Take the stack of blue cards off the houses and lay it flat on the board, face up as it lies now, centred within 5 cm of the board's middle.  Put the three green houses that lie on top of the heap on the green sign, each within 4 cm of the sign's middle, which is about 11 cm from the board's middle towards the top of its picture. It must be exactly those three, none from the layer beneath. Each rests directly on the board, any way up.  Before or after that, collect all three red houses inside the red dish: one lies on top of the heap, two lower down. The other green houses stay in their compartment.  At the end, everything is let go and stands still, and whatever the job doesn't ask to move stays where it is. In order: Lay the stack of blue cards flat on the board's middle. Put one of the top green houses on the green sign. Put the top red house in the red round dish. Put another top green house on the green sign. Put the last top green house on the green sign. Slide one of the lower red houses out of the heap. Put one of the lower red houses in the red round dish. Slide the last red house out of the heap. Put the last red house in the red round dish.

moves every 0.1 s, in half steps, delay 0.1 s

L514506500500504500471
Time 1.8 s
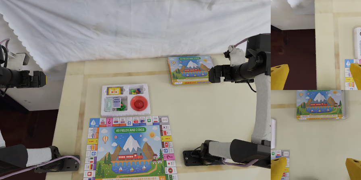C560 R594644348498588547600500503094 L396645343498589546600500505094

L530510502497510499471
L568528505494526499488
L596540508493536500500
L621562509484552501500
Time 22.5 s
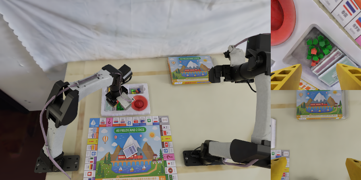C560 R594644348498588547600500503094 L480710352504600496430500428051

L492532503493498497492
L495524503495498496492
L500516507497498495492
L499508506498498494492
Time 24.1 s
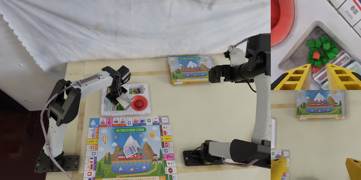C560 R594644348498588547600500503094 L480715353508600494431501428022

L499500503
L498502504
L495508503499500503500
L496514501
L498516501
L499512503
L499508503
L501506504
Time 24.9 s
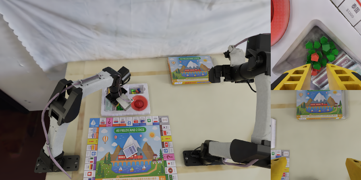C560 R594644348498588547600500503094 L480717353506600492431499428022

L499506503
L499504503
L499504503
L499502503
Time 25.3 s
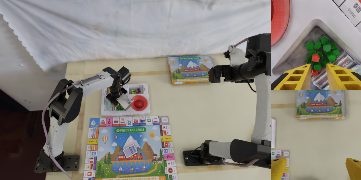C560 R594644348498588547600500503094 L480718353507600493431499428022

hold
hold
hold
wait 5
L497506499
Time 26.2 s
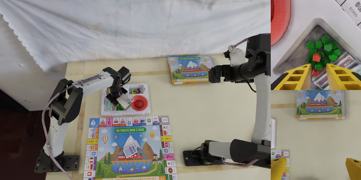C560 R594644348498588547600500503094 L480718354506600493431500428022

L498508497497500502500
L497508495497500502495
L497506495497500502495
L499498498498500501492
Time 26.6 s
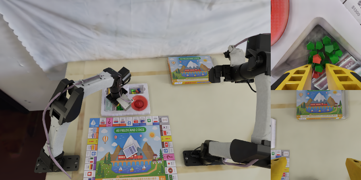C560 R594644348498588547600500503094 L480719354506600493431499428018

L499498498500500500492
L500496500500500500494
L498498497498500501495
L499496498500500500495
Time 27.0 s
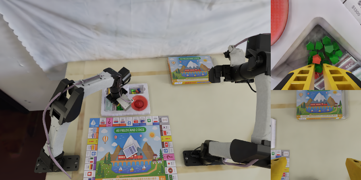C560 R594644348498588547600500503094 L480719354506600493431499428010

L500498500500500500495
L501488502502500499506
L503478505505500497500
L507458507509500492500
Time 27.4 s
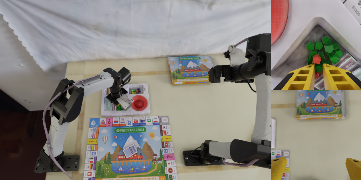C560 R594644348498588547600500503094 L480719354506600493431499428010

L509438511512500490500
L510422512517500486500
L513406516521500484500
L509422511516500487500
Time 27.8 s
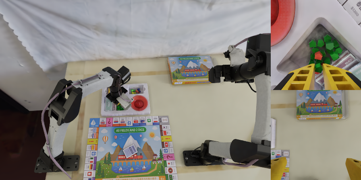C560 R594644348498588547600500503094 L481715354508600496431503428010

L504446507511500491500
L503464505507500493500
L502468503506500494500
L502468503506500494500
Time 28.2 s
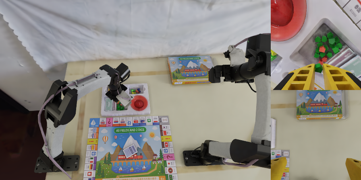C560 R594644348498588547600500503094 L481711355511599499431507428010

L502468503506500494500
L502470503506500494500
L503478501
L502492499
hold
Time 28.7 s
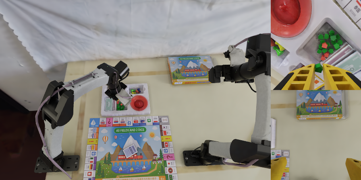C560 R594644348498588547600500503094 L482707356514599502431511428010

L501506497
L501506497
L501506497
L501504497
L501504497
L499504498
L499504498
L499504498
L499504498
L507502486
L516500473
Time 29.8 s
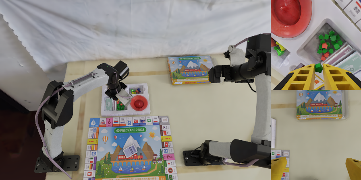C560 R594644348498588547600500503094 L482707356514599502431511428010

L538496434497496502500
L560488403497490502500
L580486371495480503500
L581488358495470503500
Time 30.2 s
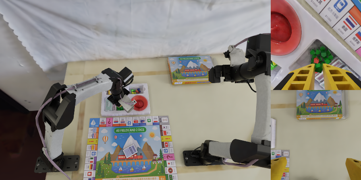C560 R594644348498588547600500503094 L487708344511599498431506428010

L571502360493458507500
L561514364492452510500
L536538402495452511500
L513558436496456512500
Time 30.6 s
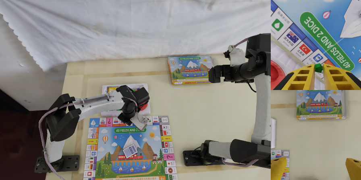C560 R594644348498588547600500503094 L499710320507600493439499421010

L498560472499464510500
L496556493501470509500
L504546502503480505500
L509536506504486502500
